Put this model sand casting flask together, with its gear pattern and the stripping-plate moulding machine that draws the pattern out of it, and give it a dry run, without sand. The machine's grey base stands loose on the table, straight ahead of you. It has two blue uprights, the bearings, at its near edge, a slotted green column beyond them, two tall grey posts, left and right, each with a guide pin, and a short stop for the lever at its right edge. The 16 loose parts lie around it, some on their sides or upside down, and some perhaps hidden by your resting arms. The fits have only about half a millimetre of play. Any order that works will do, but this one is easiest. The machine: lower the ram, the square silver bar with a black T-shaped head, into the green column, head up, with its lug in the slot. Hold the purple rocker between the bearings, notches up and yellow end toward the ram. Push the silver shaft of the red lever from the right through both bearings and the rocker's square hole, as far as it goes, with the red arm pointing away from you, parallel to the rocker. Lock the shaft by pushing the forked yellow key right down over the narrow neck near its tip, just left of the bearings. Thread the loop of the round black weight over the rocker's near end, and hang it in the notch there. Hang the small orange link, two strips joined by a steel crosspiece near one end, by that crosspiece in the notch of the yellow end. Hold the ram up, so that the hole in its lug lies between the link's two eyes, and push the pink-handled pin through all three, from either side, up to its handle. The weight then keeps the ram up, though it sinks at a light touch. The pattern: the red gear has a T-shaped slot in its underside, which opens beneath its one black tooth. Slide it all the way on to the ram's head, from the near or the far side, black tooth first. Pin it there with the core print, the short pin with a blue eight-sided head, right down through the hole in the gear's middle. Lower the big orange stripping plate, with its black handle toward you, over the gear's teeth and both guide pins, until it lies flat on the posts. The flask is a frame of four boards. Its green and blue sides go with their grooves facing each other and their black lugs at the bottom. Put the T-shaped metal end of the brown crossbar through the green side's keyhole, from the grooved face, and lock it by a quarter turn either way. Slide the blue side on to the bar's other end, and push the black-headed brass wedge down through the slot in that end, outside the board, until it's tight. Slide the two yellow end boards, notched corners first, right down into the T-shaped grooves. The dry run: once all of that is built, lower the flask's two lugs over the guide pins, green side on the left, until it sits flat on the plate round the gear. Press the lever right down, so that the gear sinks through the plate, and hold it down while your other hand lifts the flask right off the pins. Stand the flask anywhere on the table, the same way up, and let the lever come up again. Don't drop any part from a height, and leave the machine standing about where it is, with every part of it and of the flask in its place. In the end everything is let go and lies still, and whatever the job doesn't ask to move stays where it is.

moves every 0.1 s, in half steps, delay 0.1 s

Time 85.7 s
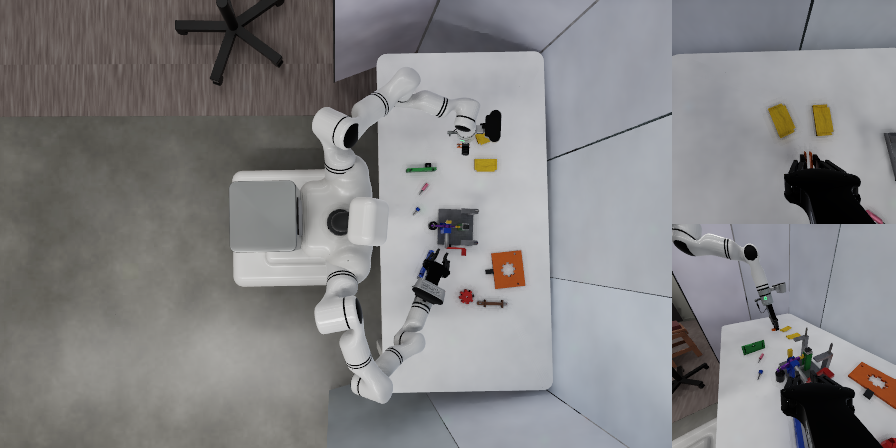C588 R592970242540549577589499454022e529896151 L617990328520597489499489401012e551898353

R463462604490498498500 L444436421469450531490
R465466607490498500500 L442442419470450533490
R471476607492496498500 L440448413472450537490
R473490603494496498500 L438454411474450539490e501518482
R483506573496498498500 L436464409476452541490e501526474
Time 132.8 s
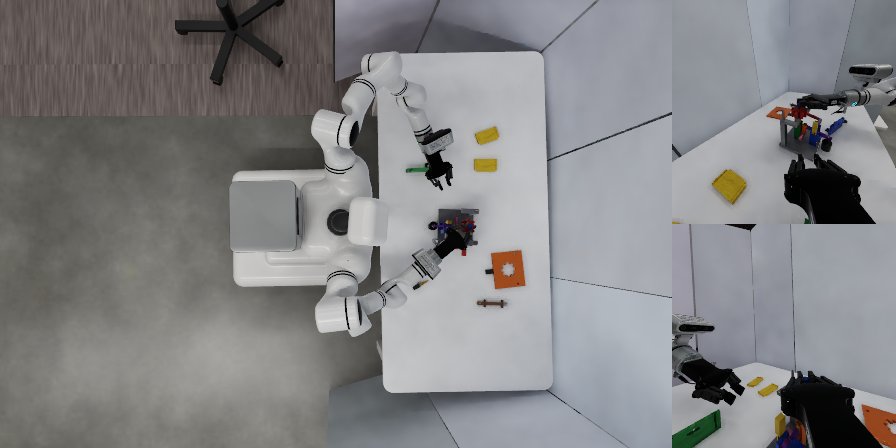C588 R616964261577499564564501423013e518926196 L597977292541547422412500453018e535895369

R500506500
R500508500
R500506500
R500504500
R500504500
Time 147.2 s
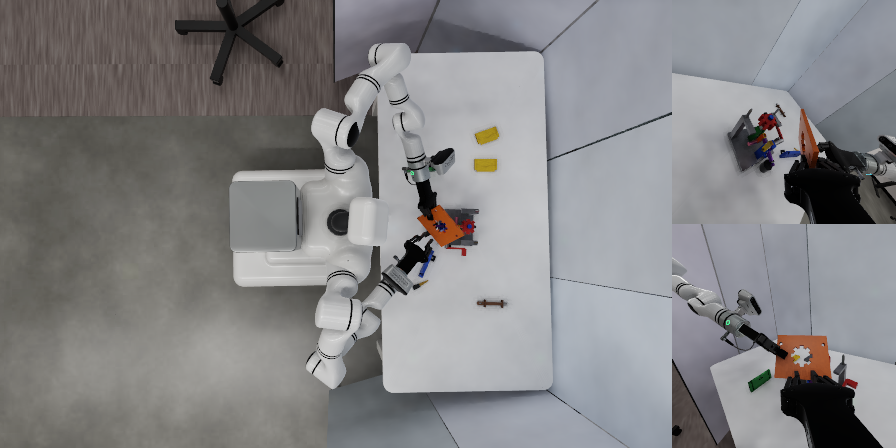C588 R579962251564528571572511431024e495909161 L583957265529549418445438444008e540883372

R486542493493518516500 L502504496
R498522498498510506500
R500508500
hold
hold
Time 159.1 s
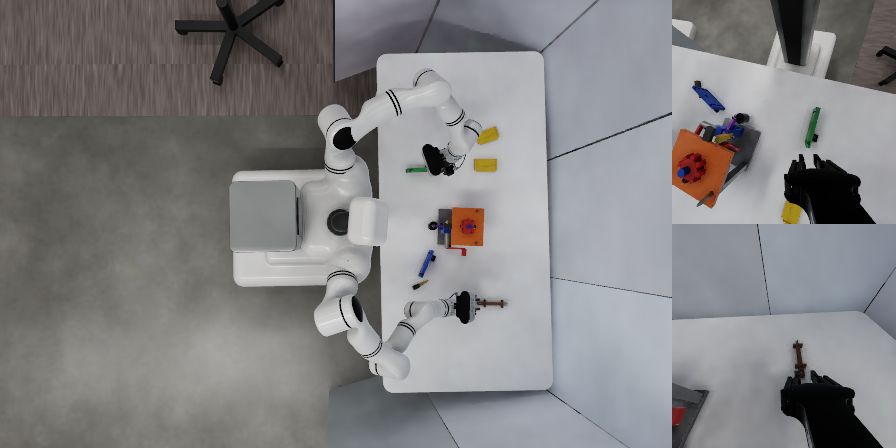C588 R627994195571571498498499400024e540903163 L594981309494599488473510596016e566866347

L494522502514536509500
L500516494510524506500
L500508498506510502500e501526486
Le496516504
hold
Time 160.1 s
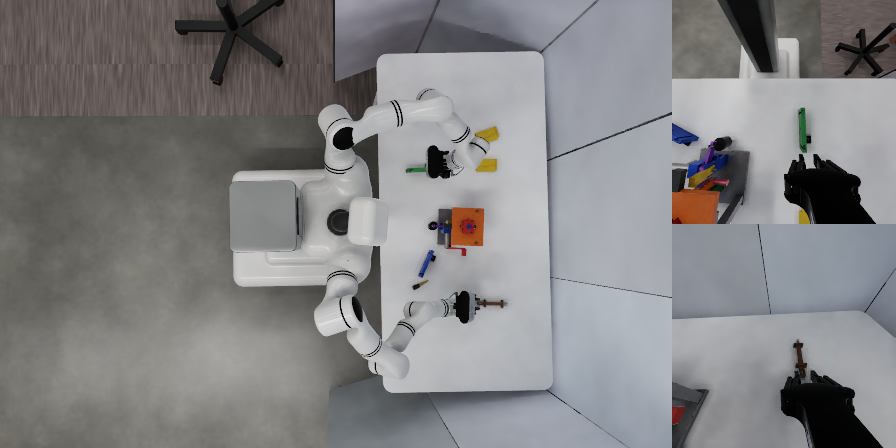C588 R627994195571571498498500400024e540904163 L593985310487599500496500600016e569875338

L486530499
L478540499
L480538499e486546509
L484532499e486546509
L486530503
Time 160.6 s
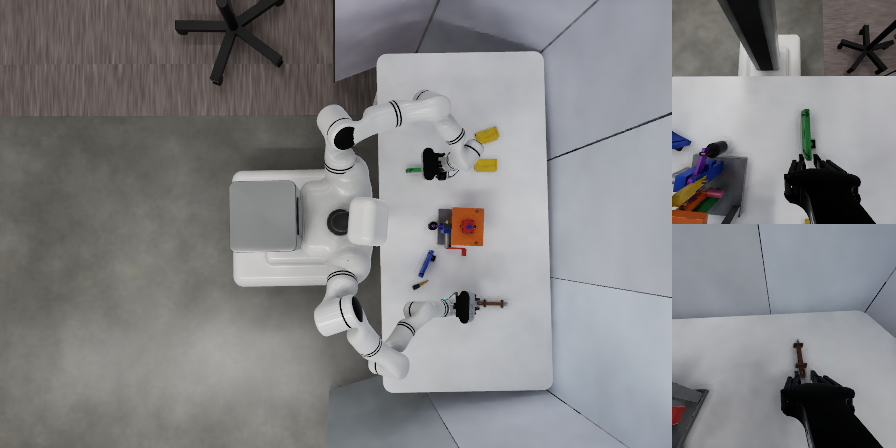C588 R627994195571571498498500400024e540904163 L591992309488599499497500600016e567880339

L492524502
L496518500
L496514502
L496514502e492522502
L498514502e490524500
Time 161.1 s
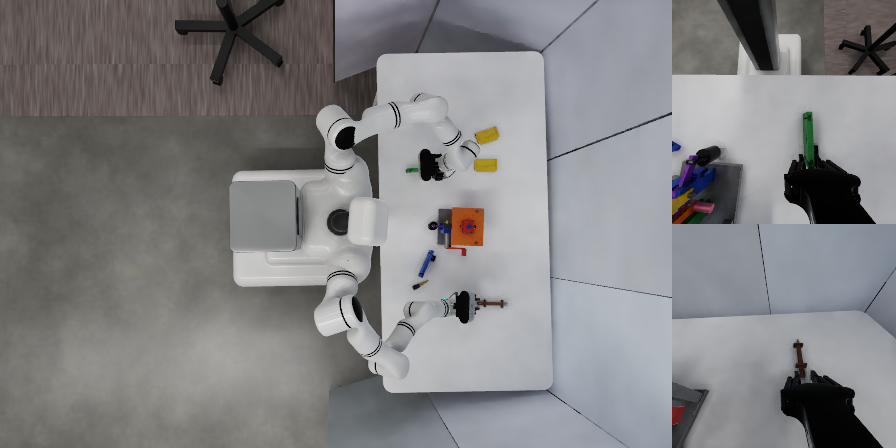C588 R627994195571571498498500400024e540904163 L590997309488599499496500600016e566885338

L494516502
L496514502
L498508500
hold
hold
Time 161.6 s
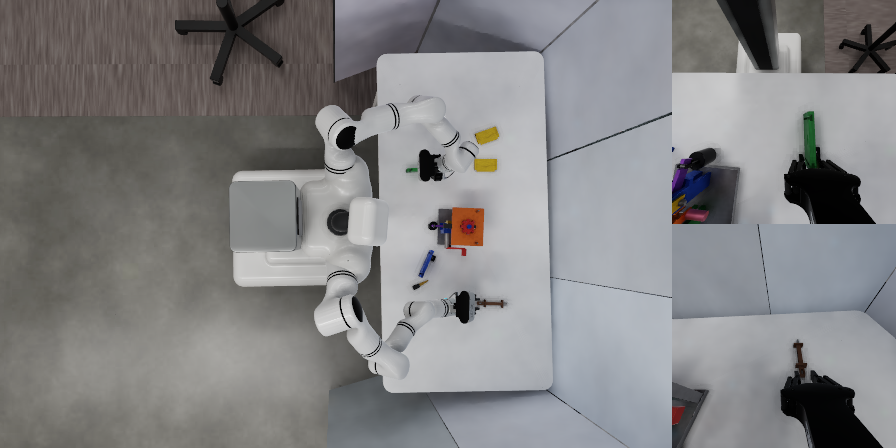C588 R627994195571571498498500400024e540904163 L589999309487599500496500600016e565888338

hold
R500500498500500500495 L498500500500500500484
R500500500500500500495 L498500500500500500484
L500500500500500500491
L500500502500500500491
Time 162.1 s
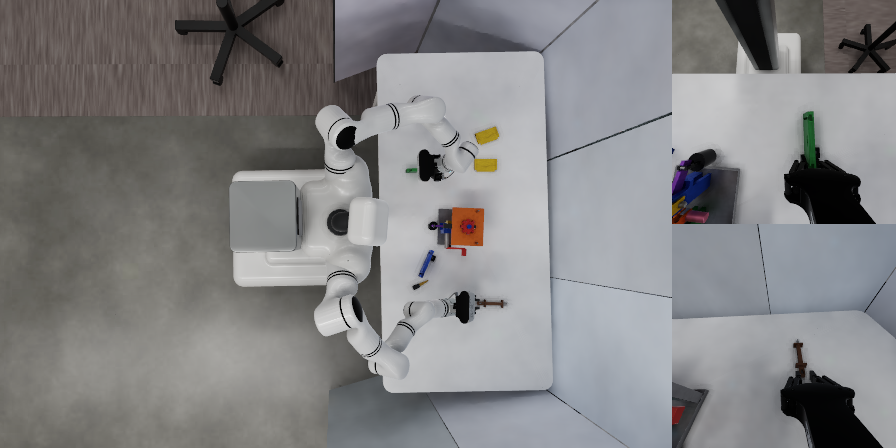C588 R627994195571571498498500400019e541904164 L589999309487599500496500600010e565888338

L500500502500500500491
hold
R520500499
R540500498
R552500500
R550500504
R542500506502500500500
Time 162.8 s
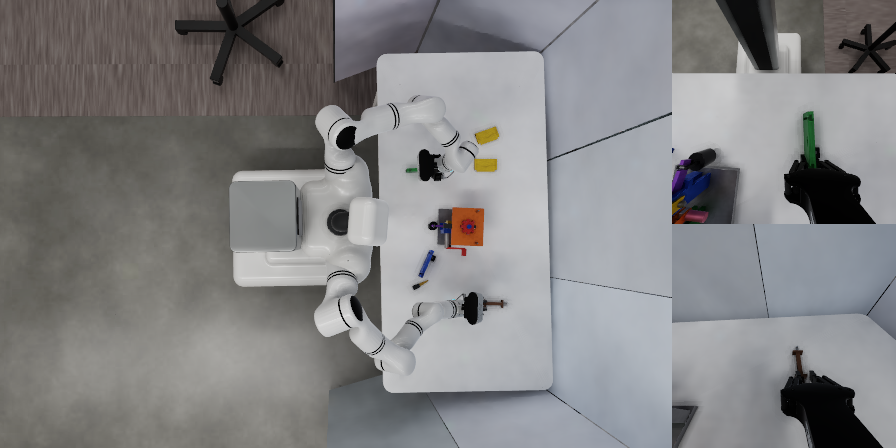C588 R634994193571571498497499400019e545903166 L589999309487599500496500600010e565888338

R524498507
R516506507
R516514503
R514514503
R512510507
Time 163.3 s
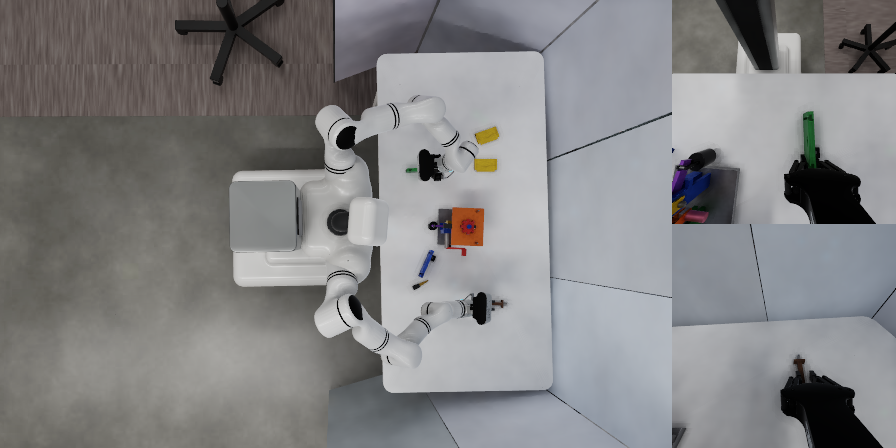C588 R640996194571571498497500400019e549903171 L589999309487599500496500600010e565888338

R508506504
R506508502
R504510502
R504512502
R504512504
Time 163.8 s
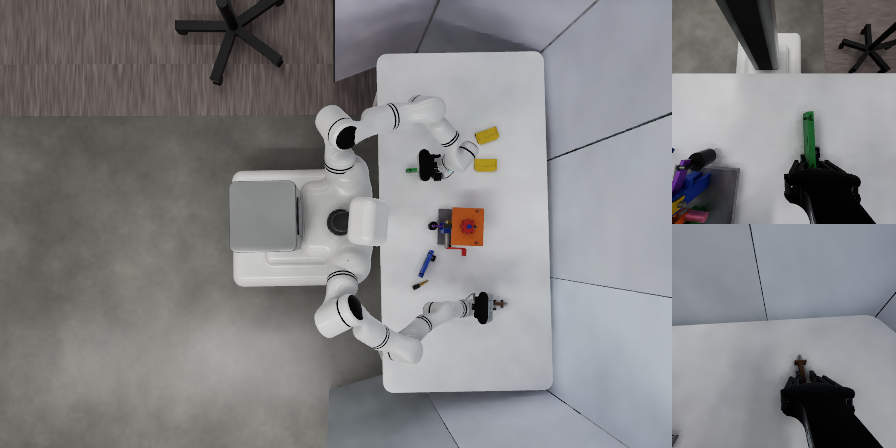C588 R642998194571571498497500400019e550904173 L589999309487599500496500600010e565888338

R502506502
R502502504
hold
hold
hold
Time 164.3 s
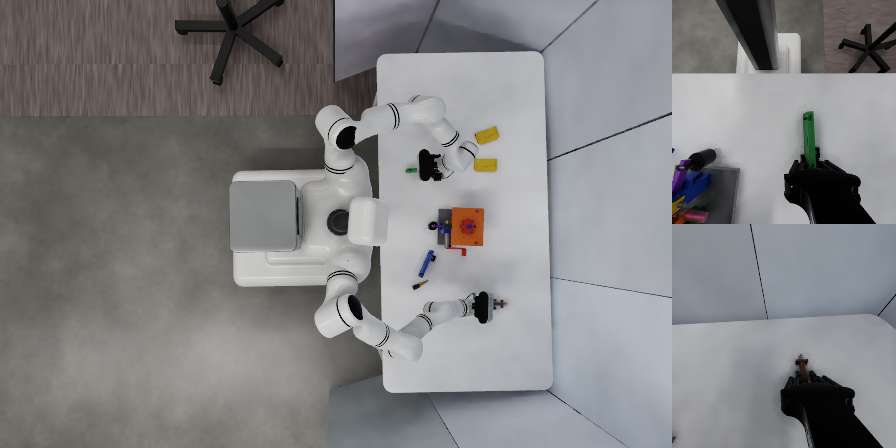C588 R643999194571571498497500400019e550905175 L589999309487599500496500600010e565888338

hold
R500500500500500500481
R500500500500500500481
R500500500500500500492
R500500500500500500492
R500500500500500500492
R500482500 L500482500
R500464500 L500464500
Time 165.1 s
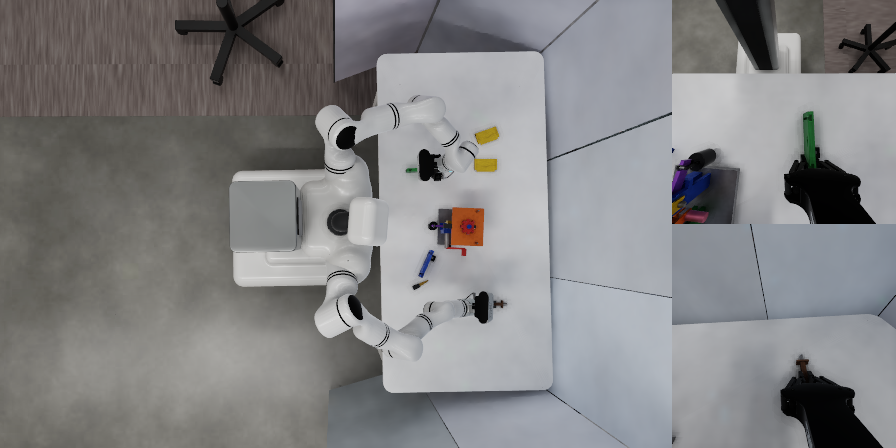C588 R642998195571571499498501400009e550902172 L588998309487599500497500600010e565886340

R496440494494488500492 L503440488492488496491
R491424488488476499492 L503424472484476493491
R469404485482458495492 L498412448476464491491
R447392484476444493492 L495404424470456489491
R430406489473440487492 L492418418468458489491e467480559
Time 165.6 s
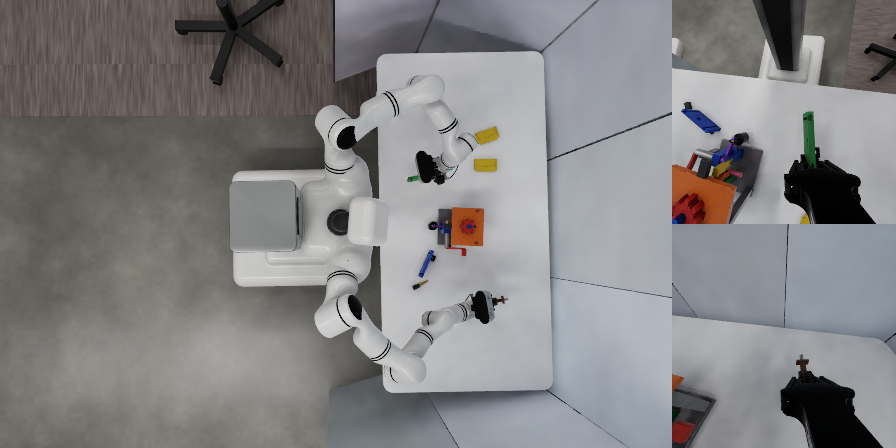C588 R637981198570570512523493403009e548890160 L588981300494599485476514596010e563878350

R426416497473440481492 L493438426468460491491e466502548
R421440514475440477492 L494476452476472497491
R427450521475442473492 L499502472484482499491
R428466535475446471492 L501506488494490500491
R436474543475446469492 L496500492
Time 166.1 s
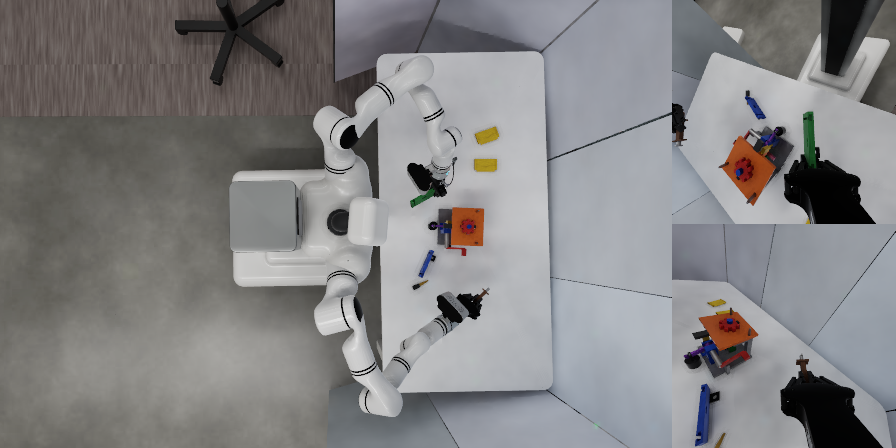C588 R619961204571560537565462434009e530880145 L587972287506593465454534582010e556878360

R441484555475446467492 L498500496
R445488562478448465492
R449494570480448463492
R453500572480450463492
R456500582484452463492
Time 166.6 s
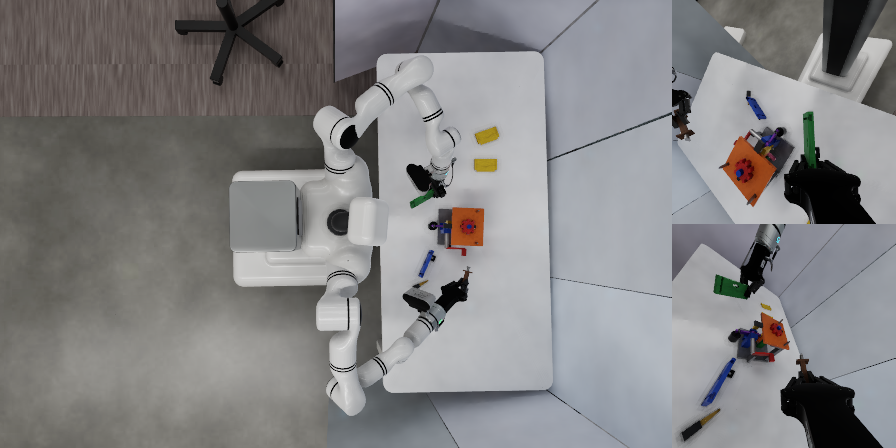C588 R607956219566547559567427483009e510895148 L587972287506593464453534582010e556878360

R462496586486450461492
R464500590488452461492
R468500593488452459492
R467500599490452457492
R467504603492452456492e533550560
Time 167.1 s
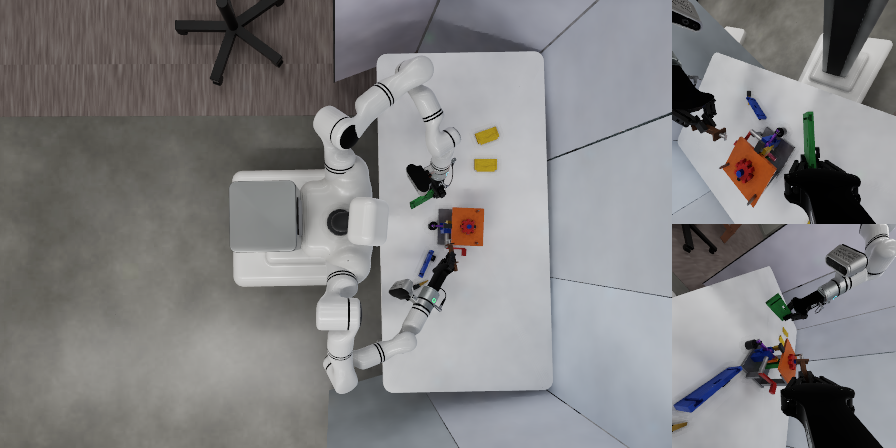C588 R597956241549536579532408521009e508910160 L586972286506593464453534581010e556878360

R459510610494454456492e531552571
R455514618496456456492
R457516598500468466492
R464516576503480476492
R472516553503490488492
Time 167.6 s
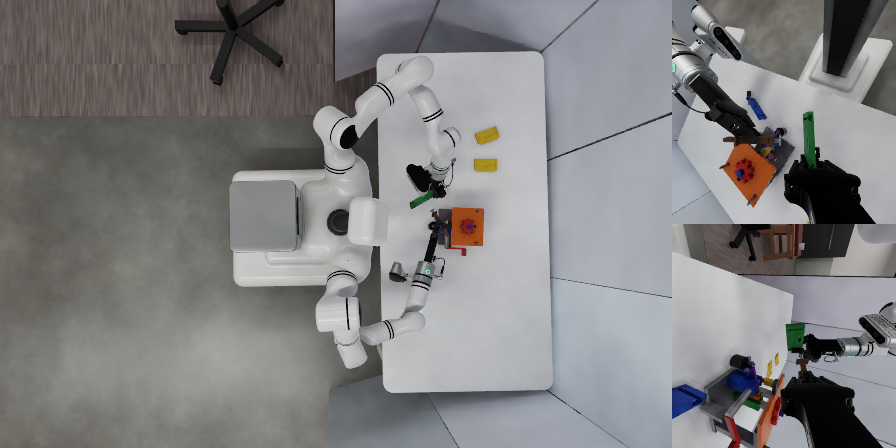C588 R587961267529525592484406530009e515920175 L586972286506593464453534581010e556878360

R478510539
R491506518
R498502506
hold
hold
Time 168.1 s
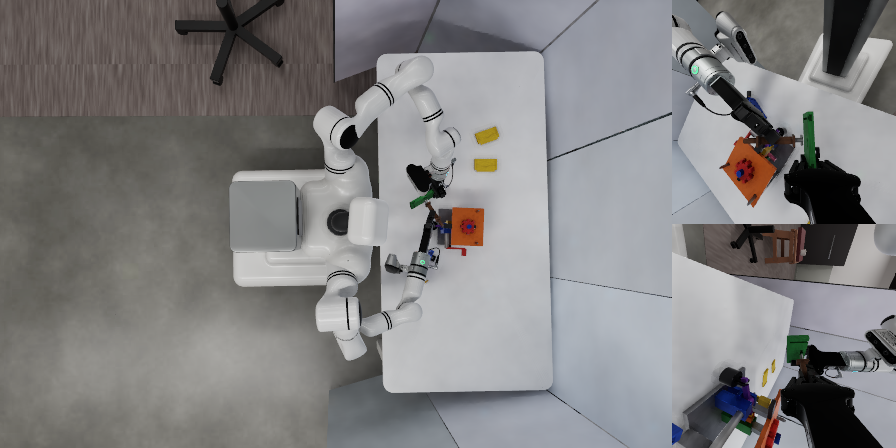C588 R584962272528524593482406529009e515922179 L586972286506593464453534581010e556878360

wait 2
R500498502500502502492
R498500506
R496504508
R496504508
R496502508e504496490
R496504508e505496488
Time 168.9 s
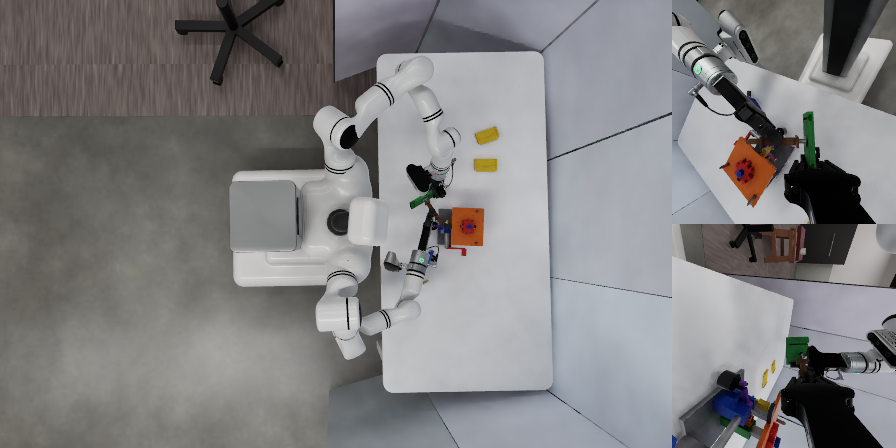C588 R584963274529524593483406529009e514922180 L586973286506593464453534581010e556878360

R498502506
R496502508
R493502512
R493504512
R496502508
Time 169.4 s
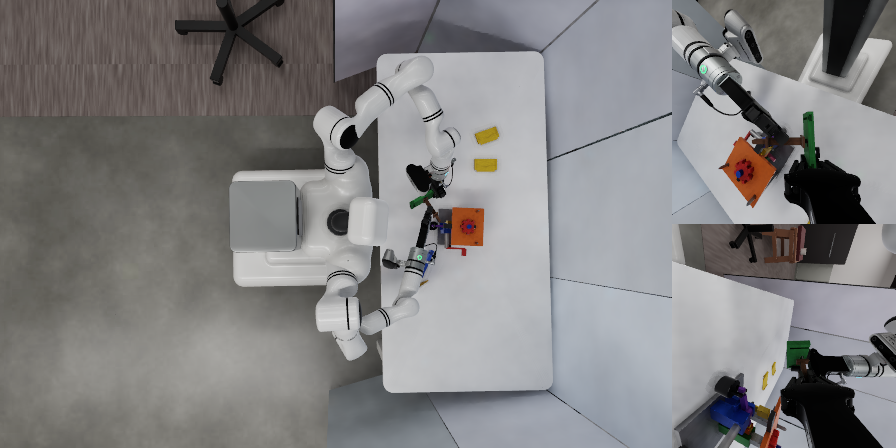C588 R582964276529524593483406529009e514922179 L586973286506593464453534581010e556878360

R498500506e506496492
R498502506e506496490
hold
hold
hold
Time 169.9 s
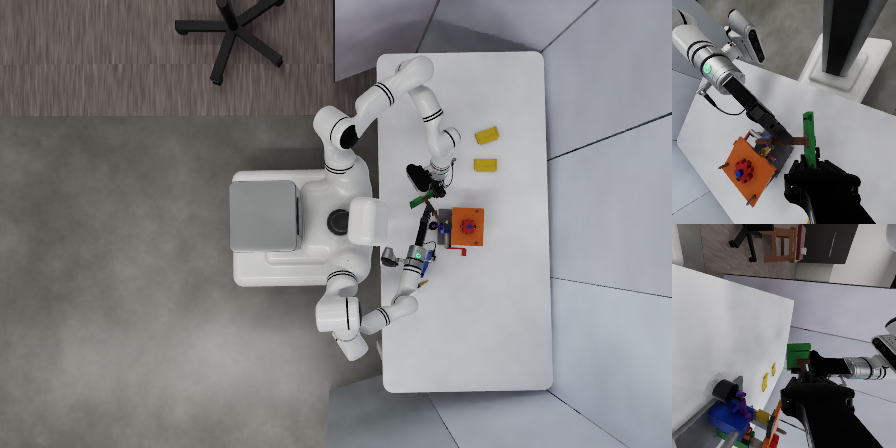C588 R582964277529524593483406529009e515921178 L586973287506593464453534582010e556878360

hold
R500500500496504508491
R500500500491506516491
R500500498485510521491
R500500498483512525491
R500498496481510523492 L502498496
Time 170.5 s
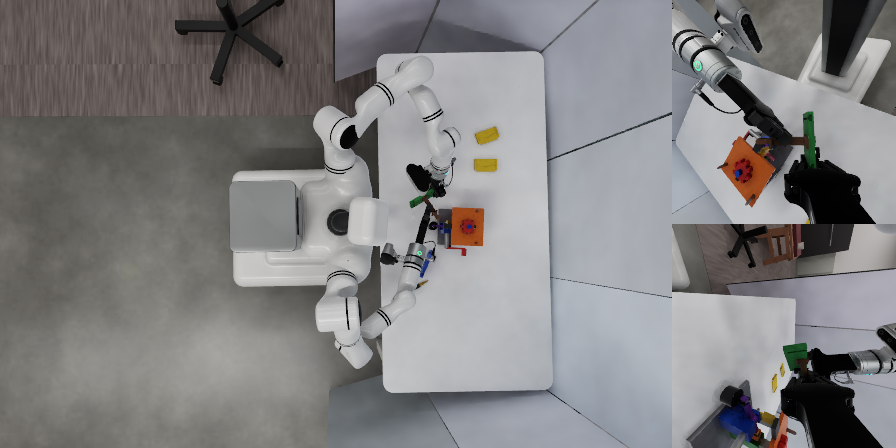C588 R582964277531535589501407536009e518918172 L586973287506593465453533582010e556878360

R500502496483506517492 L502498496
R502496496486502509492 L502496494
R502494498483504513492e495512514 L502496494
R500498500481508521492e480534535
R498502502481510525492
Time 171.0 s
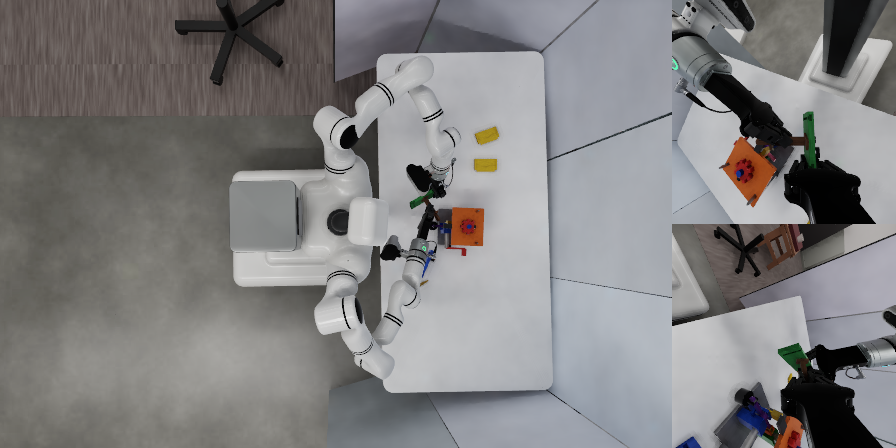C588 R582964277529555579527417548009e532911167 L587972286506593464453534581010e556878360

R498500502483510527492
R498500504483510529492
R498500504483510529492
R498500504481510529492
R498500502481510529492
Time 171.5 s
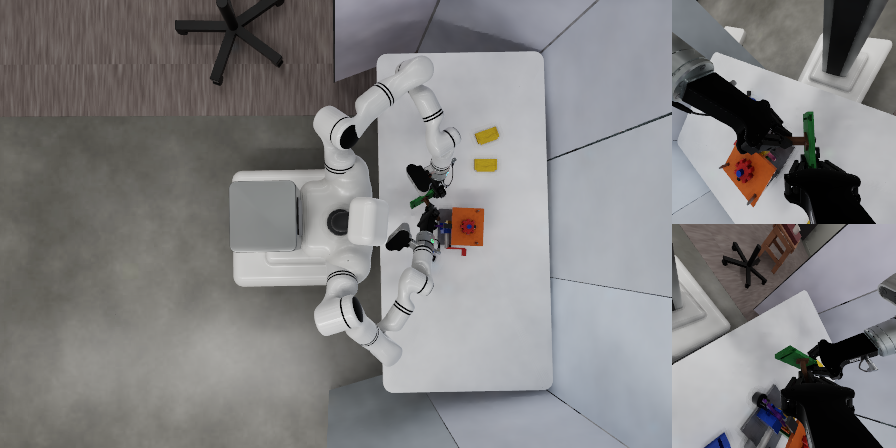C588 R582964277519573566554436555009e540913177 L587972286506593464453534582010e556878360

R498498502483510529491
R498498502483510529491
R498498504483510529491
R498498504481510529491
R498500504481510529491
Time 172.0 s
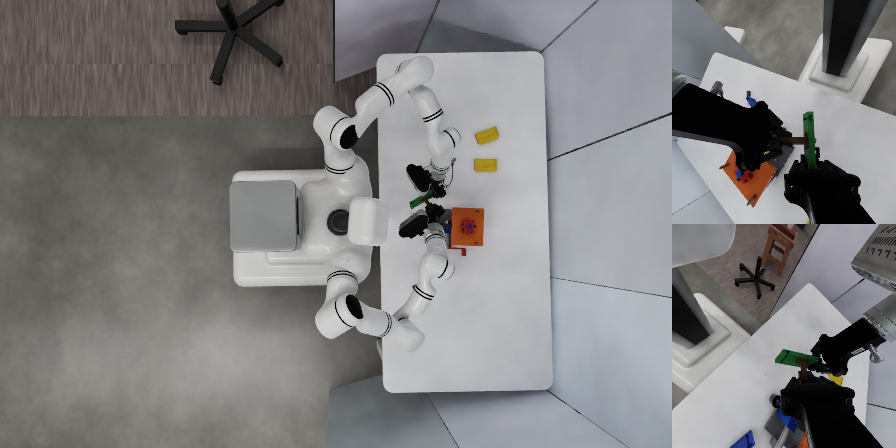C588 R582964277503586551574464556009e555906189 L586972286506593464453534582010e556878360

R498498504483512529491
R498498502483512529491
R500498502483512529491
R500498502487510523492
R500498504489506518491
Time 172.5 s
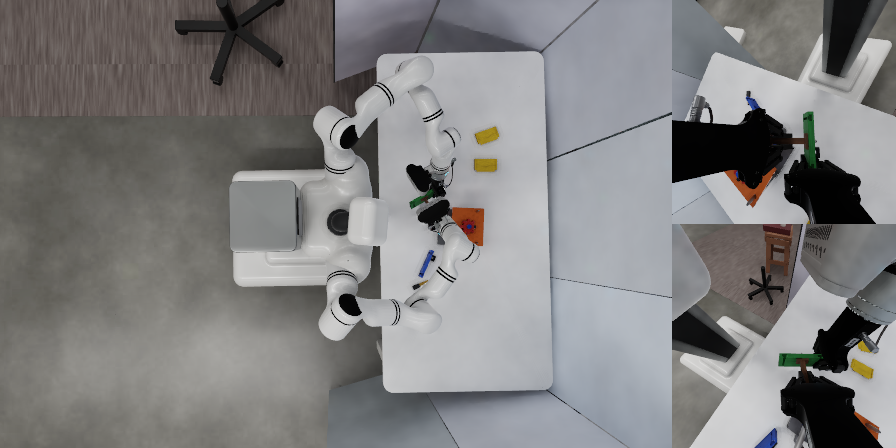C588 R582964276485591539586493551009e564898201 L586972286506593464453534582010e556878360

R500498504494502510492
hold
hold
hold
hold
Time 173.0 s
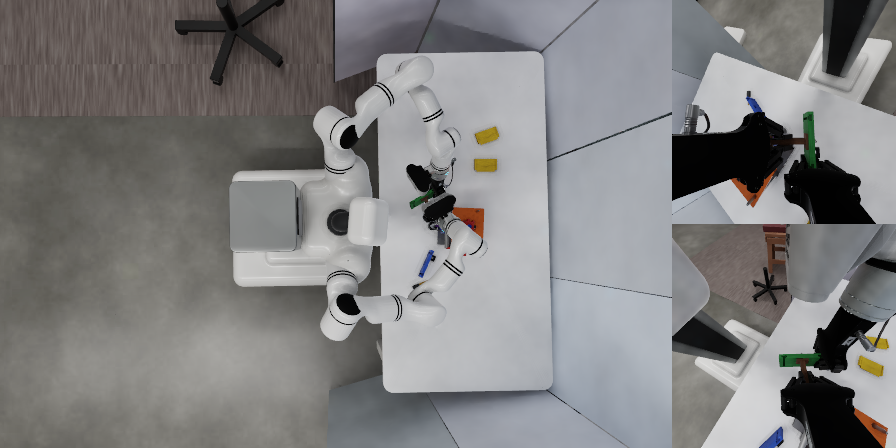C588 R582964277481591536586498550009e566895205 L586972286506593464453534582010e556878360

R500500502502502500514
R500500502502502500510
R500500502502500500507
L498506510
L498506508
L498506508
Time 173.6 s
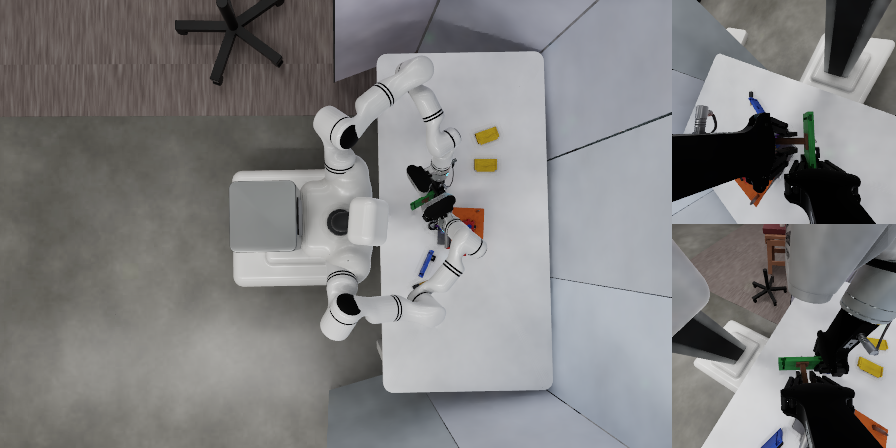C588 R582964277481591537587498550018e566895205 L587972285506593463453535581010e556878360

R500482498 L489506524504492504491
R500466498 L478506541504482508491
R500454490500506498500 L458518576509466514491
R501448484502512498500 L445528602513454519491
R499472444506526496500 L439542613515450521491
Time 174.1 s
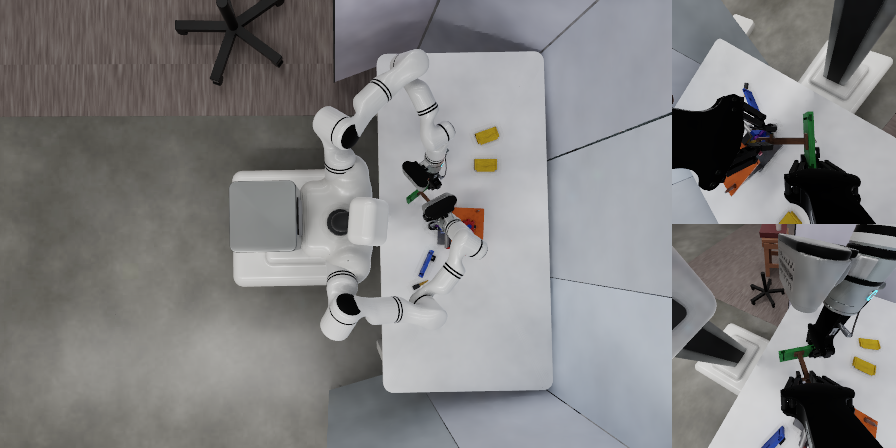C588 R581957277483591539588497547018e565895201 L580974296504595469436527572010e551877365

R494498410508538496500 L437550615517444521491
R491528379508542498500 L439562607517442519491e442528533
R492542373510542498500 L445570598517444517491e445542524
R492552373512542501500 L461570562513458515491
R490556377512540501500 L479562529508474508491
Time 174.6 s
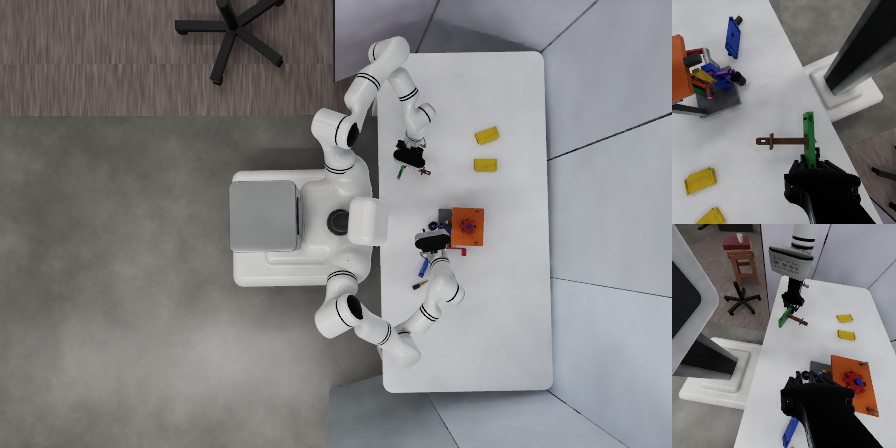C588 R579960251501586552599491512018e544906174 L565991324499599486405503531010e539882373

R488562379514538503500e345536441 L492548504502488502491
R487566383516538505500e347526465 L494540500
R483574391518540507500 L498522496
R483574395518540505500 L498508498
R488578409518538507500
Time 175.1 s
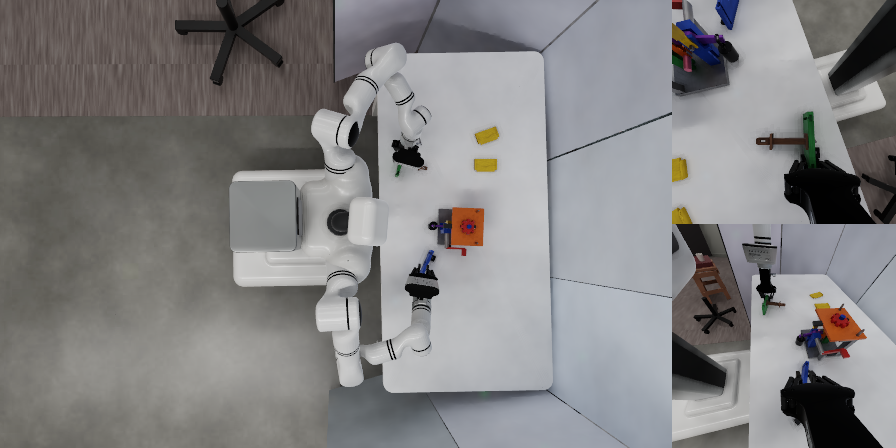C588 R577976222519578560597492479018e513913164 L564999324499599486403502525010e537888371

R491578430522534507500
R498558466518526503500
R500542490512518503500
R502518504508508500500
R502504502
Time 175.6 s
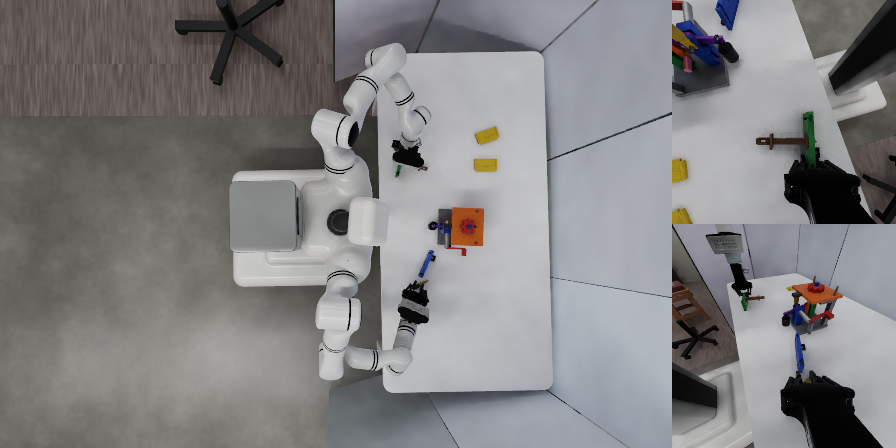C588 R576990212529571564591499459018e502915167 L564999325499599486403502526010e537888371

R502498502
hold
hold
R505498514
R513496529
R512496539
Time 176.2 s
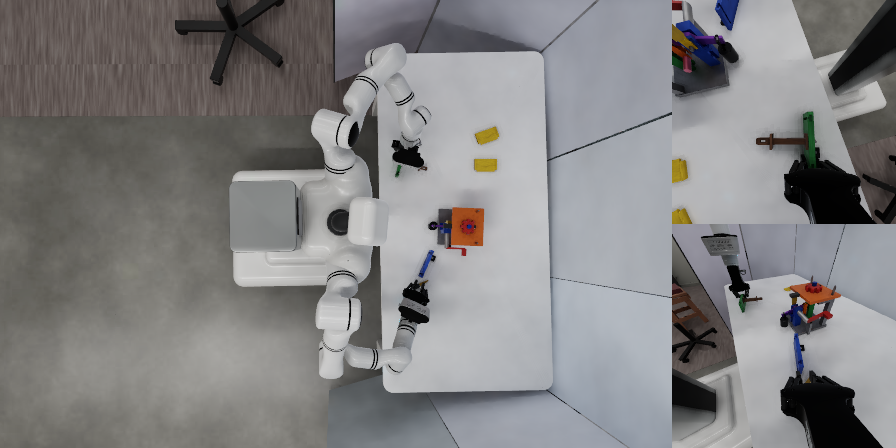C588 R577990214530570565591499458018e503916168 L564999325499599486403502526010e537888371

R512498535
R511500529
R507500518
R503506512
R502512510
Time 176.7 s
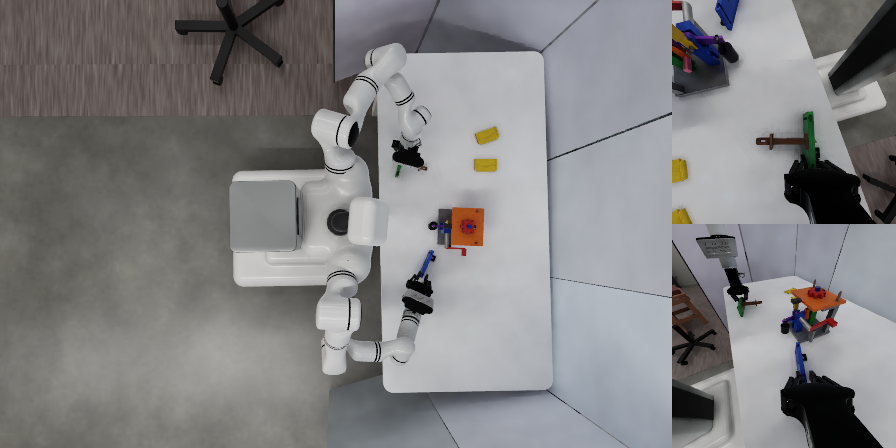C588 R580990220530570565591499459018e504917170 L564999325499599486403502526010e537888371

R502514510
R502512508
R500512506
R500514506
R500512506
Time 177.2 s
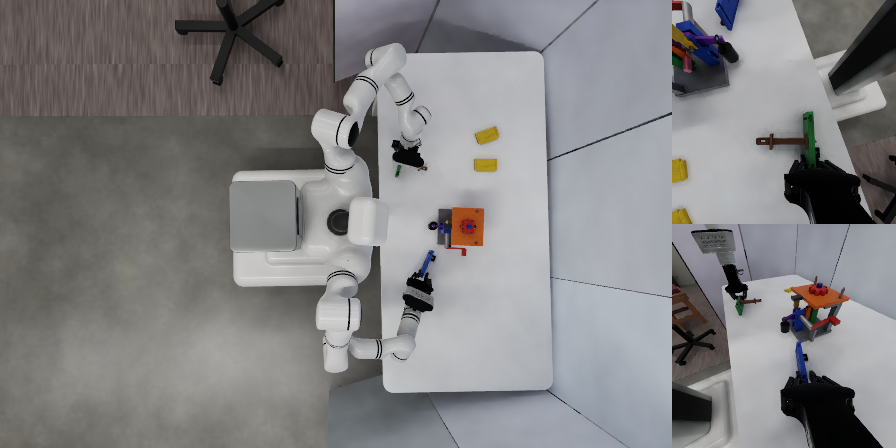C588 R581993222530570565591499459018e505918172 L564999325499599486403502526010e537888371

R500506504
R498504504
R498502502
hold
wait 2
R498502502498498502481
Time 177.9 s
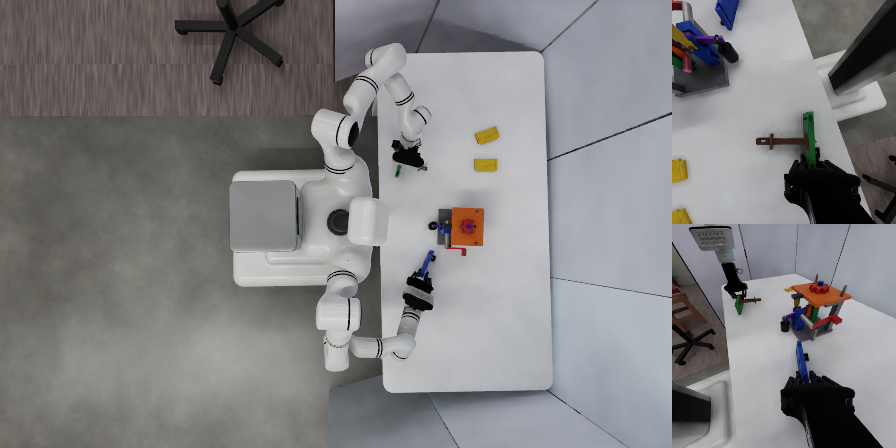C588 R581994222530570565591499459018e506919172 L564999325499599486403502526010e537888371

R500500500498500502481
R502498500500500500491
R500500500500500500491
R500500498500500500491
R500482500
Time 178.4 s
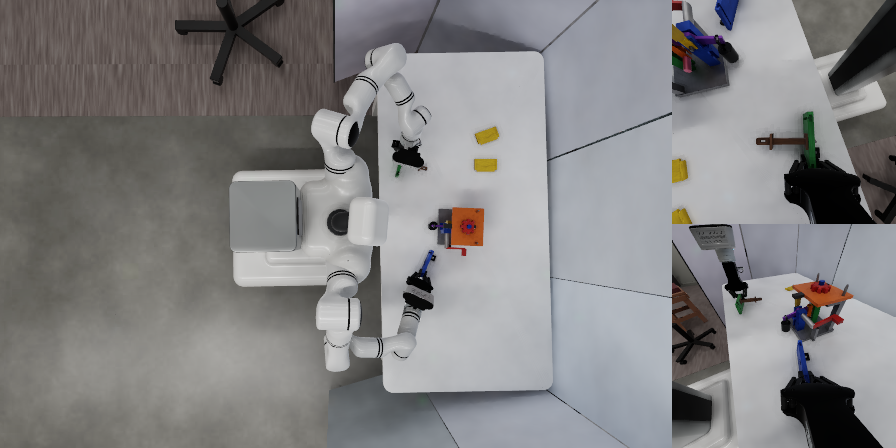C588 R581994223529571565591499459010e506918172 L564999325499599486403502526010e537888371

R500466500
R498448504
R494436508
R484424539502494492491
R475420567503492486491
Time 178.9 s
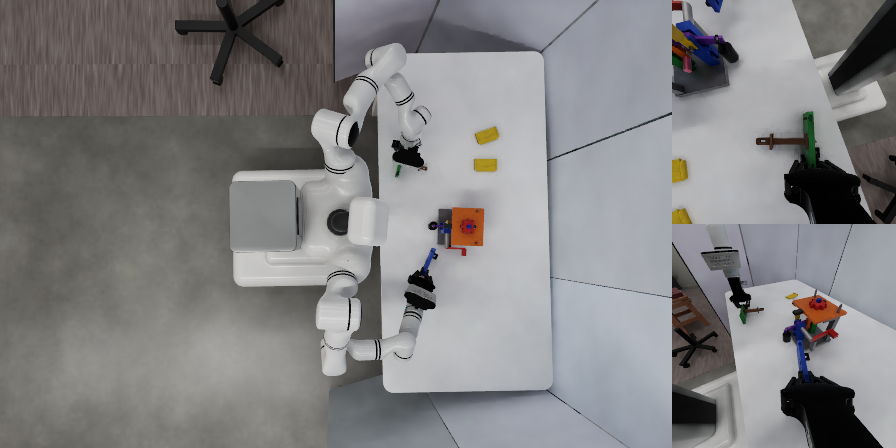C588 R580979226530569565592497460010e502917171 L564999325499599486403502526010e537888371

R466436595505490486491
R467452607507490484491
R479470617507490486491e479524559
R488482624507490488491
R502498626504492490491
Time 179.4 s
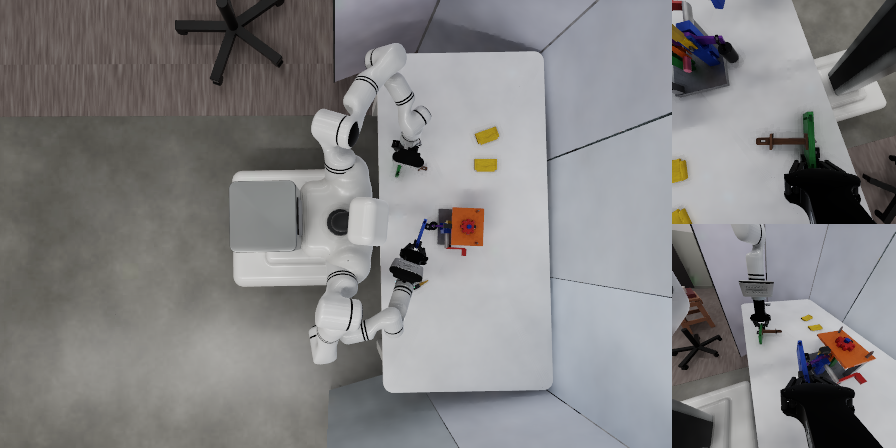C588 R572968254531563571595488470010e498921180 L564999325499599486403502526010e537888371

R514510625504494494491
R531528620502494498491e566522547
R541538616500496502491e586518542
R551550602496496506491
R553554603498496510491
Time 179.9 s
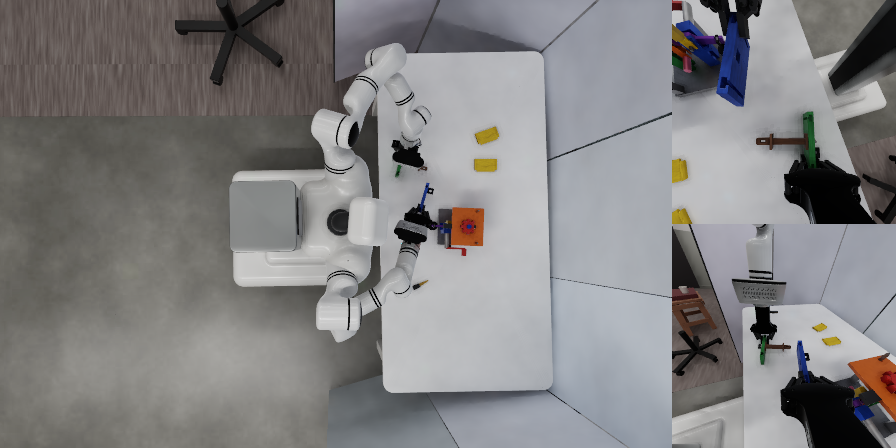C588 R578978280528564572596490473010e510925193 L564999325499599486403502526010e537888371

R556556593498498510491
R552556584496496510491
R529542567498496508491
R507528558500496504491
R484516535
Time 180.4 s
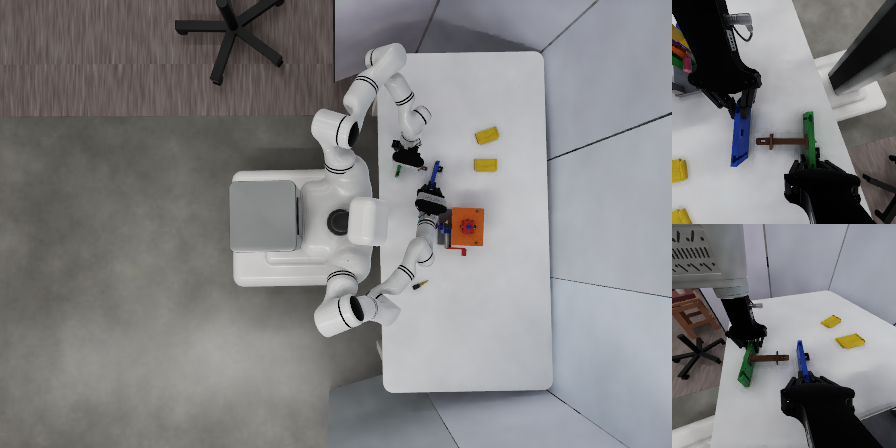C588 R588994300519569570596500474010e537921202 L564999325499599486403502526010e537888371

R477498519
R482500507e504498492
R494500502e510494494
R504500498
hold
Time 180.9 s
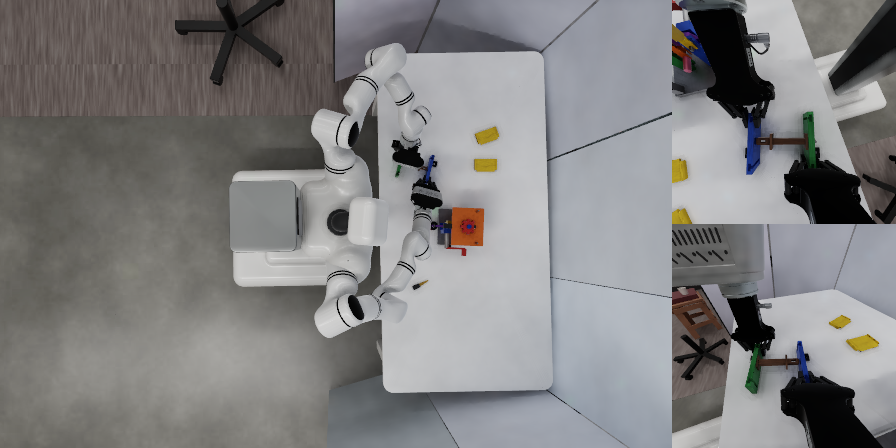C588 R585994303519569570597500474010e541919203 L564999325499599486403502526010e537888371

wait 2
R498500500
R498498500502502498491
hold
R498500500e523488489
R494500502e527486489
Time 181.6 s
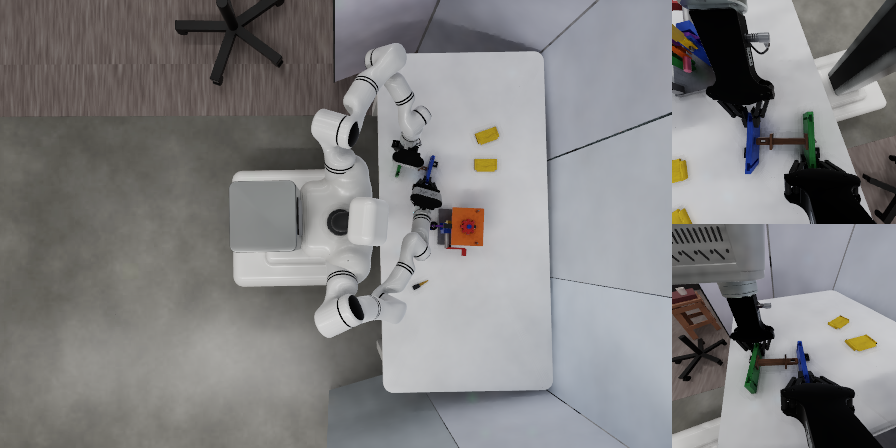C588 R584994303520568571596500473010e540919202 L564999325499599486403502526010e537888371

R496498498
R494500500
R490500502
R486500503e508496496
R482500507e510494494
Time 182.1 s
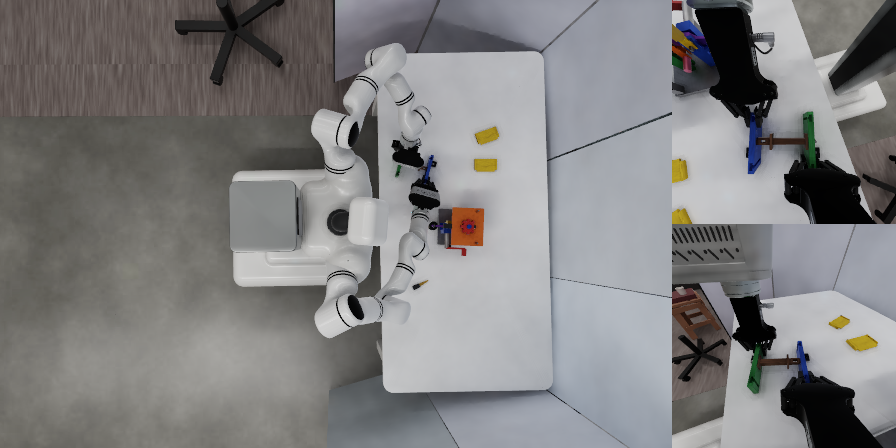C588 R583994303520568571596500473010e543918201 L564999325499599486403502526010e537888371

R490500502
R486500501
R482500503
R484500505e502498498
R486500503e506496498
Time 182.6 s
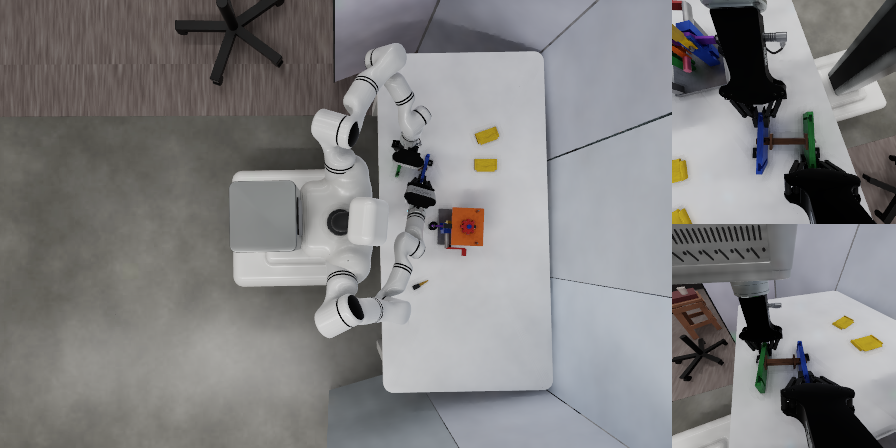C588 R580994304520568571596499473010e543918200 L564999325499599486403502526010e537888371

R488500501
R488500501
R488500503
R492500502
R494500502e506496500
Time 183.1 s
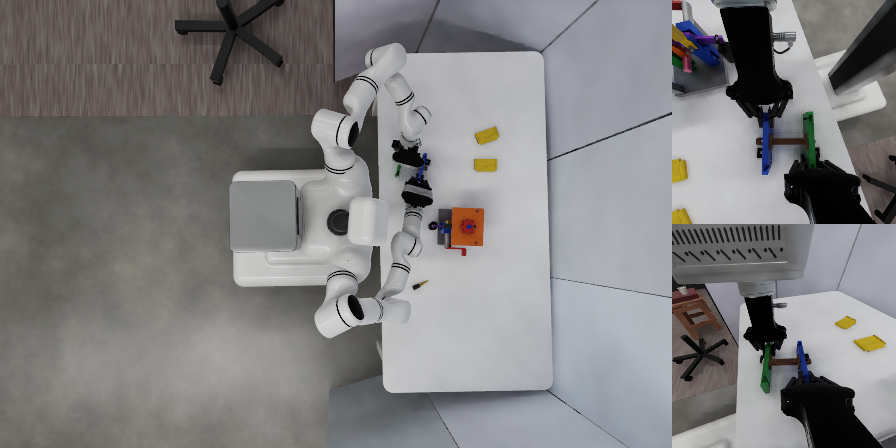C588 R578994304520568571596499474010e543918200 L564999325499599486403502526010e537888371

R496500500e508496498
R496500500
R496500500
hold
hold
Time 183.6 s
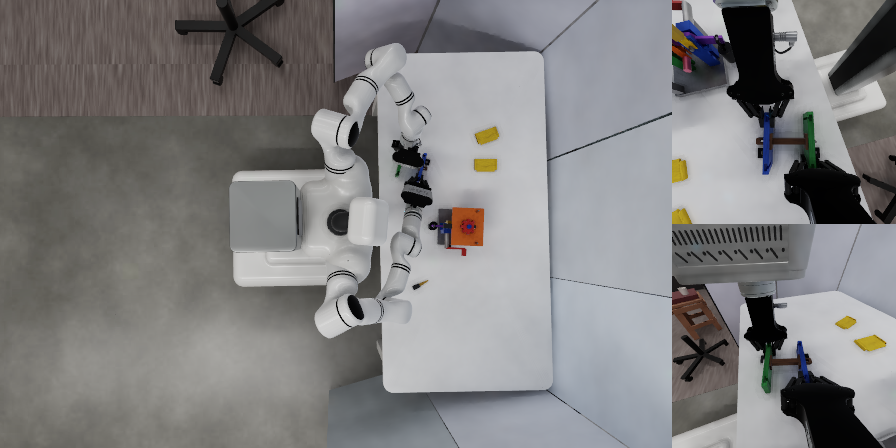C588 R578994304520568571596499473010e544918199 L564999325499599486403502526010e537888371

hold
hold
hold
R498500502500498500514 L500500500500500500514
R498502502500498500509 L500500500500500500509
